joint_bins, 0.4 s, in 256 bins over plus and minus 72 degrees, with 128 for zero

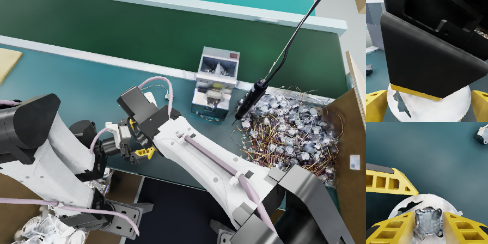R joints 55 111 80 -33 8 16, 280 144 77, 36 28 -89, 61 -79 0, 29. L joints 25 115 8 76 82 30, 250 158 59, 53 -84 -8, -85 -53 2, 86. Camera 91 1 596, 40 10 -91, 23 -97 -1

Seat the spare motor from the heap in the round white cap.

128 129 129 128 128 128 67 128 128 128 128 128 128 215
